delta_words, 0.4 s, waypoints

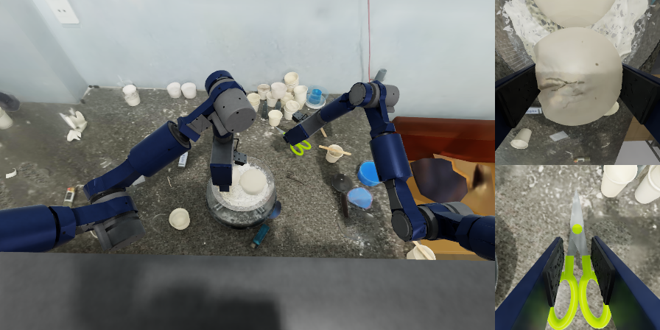R 157 612 514, -31 88 35, 75 0 66, 27. L -52 568 330, -3 100 0, -1 0 -100, 71. Base. Head 0 57. Camera 713, 1 84 54, 100 -2 0

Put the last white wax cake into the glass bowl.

R left 89 down 24 away 17 cw 9 close 11 L right 2 down 8 tipaway 0 close 41 B500500500 E500500
